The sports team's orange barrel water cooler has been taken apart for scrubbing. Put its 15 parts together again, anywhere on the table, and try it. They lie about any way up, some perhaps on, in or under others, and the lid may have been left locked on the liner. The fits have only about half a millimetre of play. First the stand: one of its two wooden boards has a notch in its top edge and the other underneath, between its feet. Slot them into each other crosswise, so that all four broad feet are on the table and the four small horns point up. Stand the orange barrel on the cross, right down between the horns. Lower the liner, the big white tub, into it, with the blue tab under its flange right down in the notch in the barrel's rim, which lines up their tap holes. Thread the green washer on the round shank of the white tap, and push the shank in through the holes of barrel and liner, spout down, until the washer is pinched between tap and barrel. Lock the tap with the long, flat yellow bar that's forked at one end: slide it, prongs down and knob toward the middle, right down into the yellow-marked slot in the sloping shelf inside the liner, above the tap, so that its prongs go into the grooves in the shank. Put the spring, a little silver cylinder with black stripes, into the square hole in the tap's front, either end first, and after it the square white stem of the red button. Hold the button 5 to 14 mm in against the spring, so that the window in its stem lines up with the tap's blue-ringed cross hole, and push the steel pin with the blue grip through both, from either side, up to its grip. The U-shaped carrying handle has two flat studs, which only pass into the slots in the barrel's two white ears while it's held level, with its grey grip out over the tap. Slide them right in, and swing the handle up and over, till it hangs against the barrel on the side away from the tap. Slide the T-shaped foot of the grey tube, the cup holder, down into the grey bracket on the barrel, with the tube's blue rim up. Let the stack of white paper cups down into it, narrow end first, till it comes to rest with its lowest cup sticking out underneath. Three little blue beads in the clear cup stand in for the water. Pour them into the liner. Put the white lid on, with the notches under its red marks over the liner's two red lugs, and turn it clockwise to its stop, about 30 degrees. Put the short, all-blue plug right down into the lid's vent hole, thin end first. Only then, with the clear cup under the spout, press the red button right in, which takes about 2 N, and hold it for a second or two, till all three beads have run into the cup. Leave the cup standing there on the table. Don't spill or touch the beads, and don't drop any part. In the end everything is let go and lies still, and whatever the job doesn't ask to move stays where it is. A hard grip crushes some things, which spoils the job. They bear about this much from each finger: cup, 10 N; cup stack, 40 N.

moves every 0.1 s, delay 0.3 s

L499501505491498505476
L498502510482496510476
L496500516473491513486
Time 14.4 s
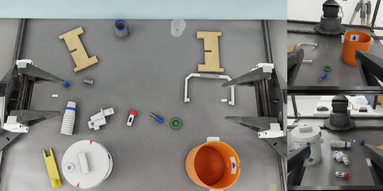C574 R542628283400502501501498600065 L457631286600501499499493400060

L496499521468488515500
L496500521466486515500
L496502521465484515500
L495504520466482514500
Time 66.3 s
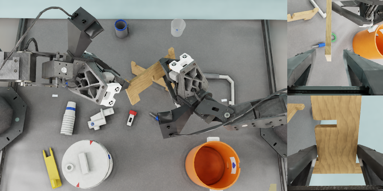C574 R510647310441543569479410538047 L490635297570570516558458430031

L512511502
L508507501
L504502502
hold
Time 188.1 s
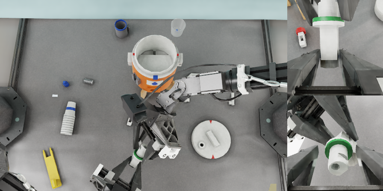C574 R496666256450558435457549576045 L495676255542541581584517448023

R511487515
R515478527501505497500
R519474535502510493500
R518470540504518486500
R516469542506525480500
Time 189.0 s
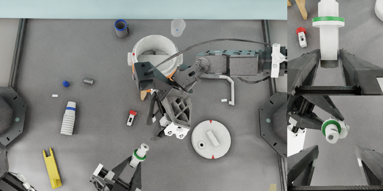C574 R504651273451573452494552585045 L495676255542541581584517448023

R515480564510529476500 L504502508494495500490
R516482564509529476500 L508503517489490500490
R516490565508528475500 L512505523485487500490
R517493565508528475500 L514504529484485500490
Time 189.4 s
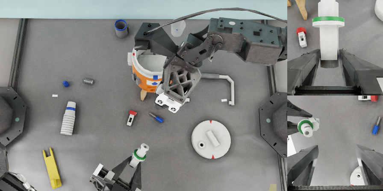C574 R510641296465591479545536581045 L495676256540543581585516449023

R516497562507527476500 L514504526483485500490
R516499559507526478500 L514503524482486500490
R512507545505519484500 L514503524483486500490
R508515532504513488500 L514503524483486500490
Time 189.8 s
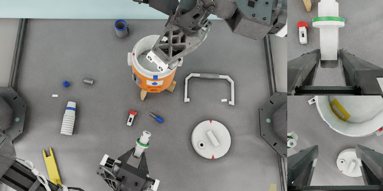C574 R515638315486599493575515565045 L498678264528556578592509461023

R503513518502507494500 L514503524483486500490
R501508509501503497500 L513505525483486501490
R500504506 L514505524483486501490
R500503505 L514507524483486501490
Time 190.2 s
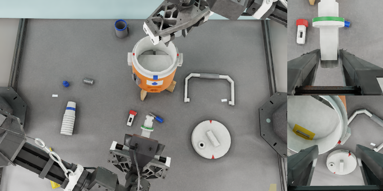C574 R519640326501600499587500550045 L503679273513573567598503478023

R501503505 L511509525487489501490
R501503505 L508510527491493501490
R500502504 L506509518495496501490
R499502502 L505507508497498501490
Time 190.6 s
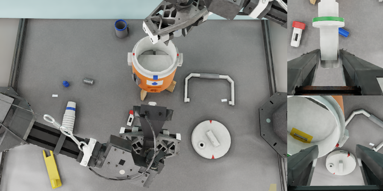C574 R519640327501600499587499550045 L506679280504583555600500492023

L503506501
L502507499
L502507499
L502507501
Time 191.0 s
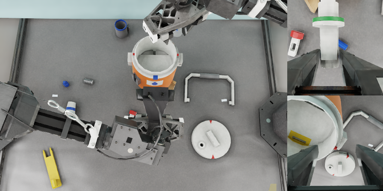C574 R519641328502600500587499549045 L507679285502586551600500496023

L502506500
L502504500
hold
hold
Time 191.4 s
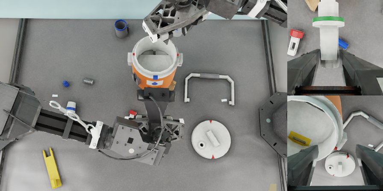C574 R519641328502600500587499549045 L507680285501586551600501495023

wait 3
L500500503
L500500507
L500499508
L499499507
L499499505
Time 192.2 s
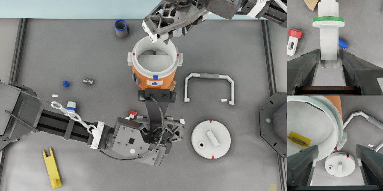C574 R519641328502600500587499549045 L508681285502586551600501495023

L498499503
L498499502
L498499502
L498499502
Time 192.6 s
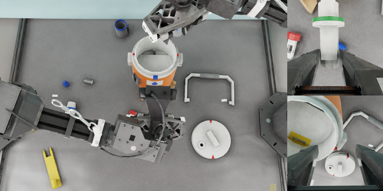C574 R519641328502600500587499549045 L508681286502586551600501495023

L498499502
L499499502
hold
L500497500
L500497499
L500498499
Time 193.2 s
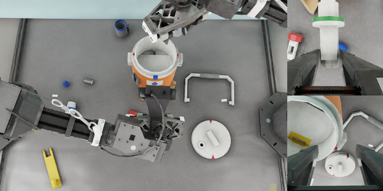C574 R519641328502600500587499549045 L508681287501586551600502495023

L501497499
L501497499
L500499499
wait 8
R501509501501500500472 L500500503
R501516501501500500472 L500500506
R502516499500500499484 L500500506
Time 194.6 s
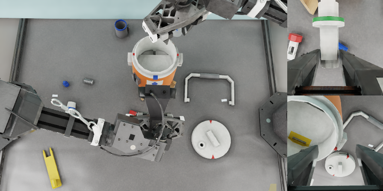C574 R519641328502600500587499549045 L508681287501586551600501495023

R503514499 L499500509
R503513499 L499501509
R503513499 L499500510
R504513499 L500499510
